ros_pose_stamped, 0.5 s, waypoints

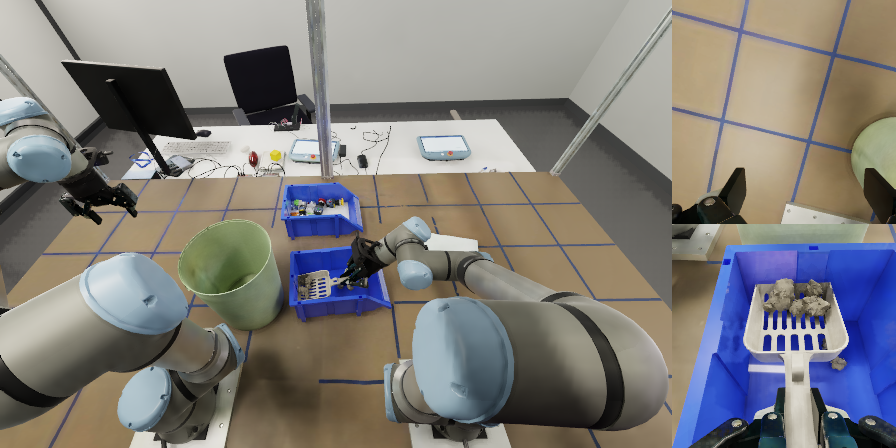R 339 -80 125, -7 66 -75, 100 10 -1, 21. L 399 543 379, 0 0 -100, 25 -97 0, 88. Camera -100 -70 917, 65 2 -76, -1 -100 -3
right_pose: {position: {x: 0.3388, y: -0.0795, z: 0.1252}, orientation: {x: -0.629, y: -0.691, z: -0.237, w: 0.266}}
right_gripper: {position: 0.0214}
left_pose: {position: {x: 0.3990, y: 0.5428, z: 0.3788}, orientation: {x: -0.992, y: -0.127, z: -0.001, w: 0.001}}
left_gripper: {position: 0.0876}

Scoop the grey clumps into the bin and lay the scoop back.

right_pose: {position: {x: 0.3448, y: -0.0886, z: 0.1376}, orientation: {x: -0.607, y: -0.665, z: -0.292, w: 0.324}}
right_gripper: {position: 0.0004}
left_pose: {position: {x: 0.3990, y: 0.5427, z: 0.3786}, orientation: {x: -0.993, y: -0.122, z: -0.001, w: 0.001}}
